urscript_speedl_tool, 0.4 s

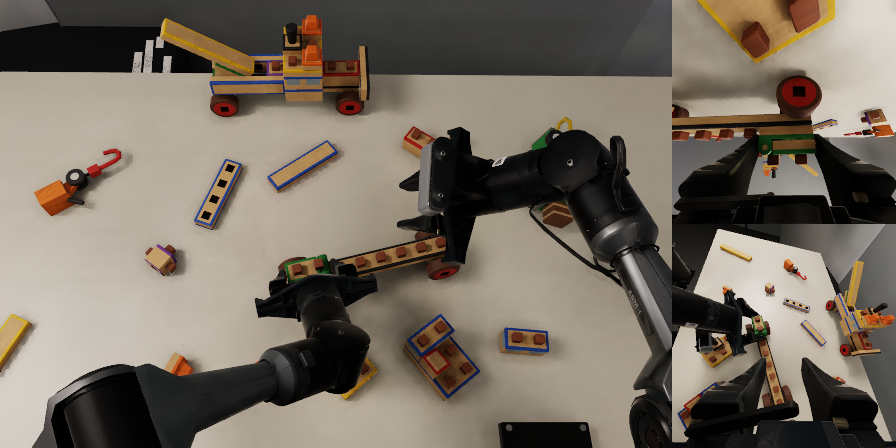R 100 642 335, -65 73 20, 10 -18 98, 45. L -32 784 295, -18 68 71, -97 -2 -23, 69. Camera 865, 1 90 43, 100 -1 0

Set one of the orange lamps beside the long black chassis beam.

speedl(in_tool([0.000, 0.000, 0.000, 0.00, 0.00, 0.00]), a=5) # right
rq_move(138) # right
speedl(in_tool([-0.037, 0.084, -0.104, -0.17, 0.46, -0.19]), a=5) # left
rq_move(80) # left
